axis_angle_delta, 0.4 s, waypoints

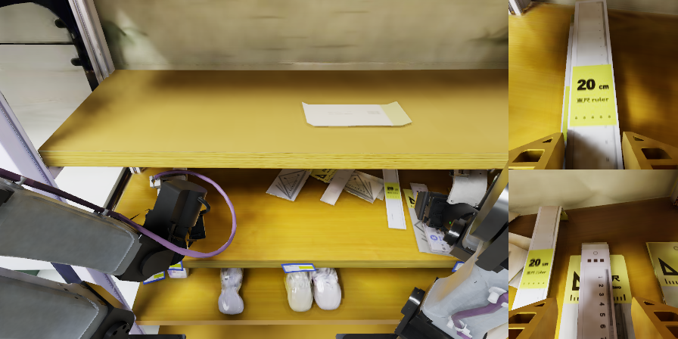R 276 -375 67, 89 -16 -43, -18 -98 -1, 45. L 268 169 41, 84 15 -53, 18 -98 1, 34. Camera -155 6 526, 76 1 -65, 0 -100 -1

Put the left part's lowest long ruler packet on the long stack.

right position: 0.0 0.0 0.0; gripper: 4.6
left position: -0.8 0.4 -1.6; rotation: 0.28 0.94 -0.17 3.0; gripper: 2.8
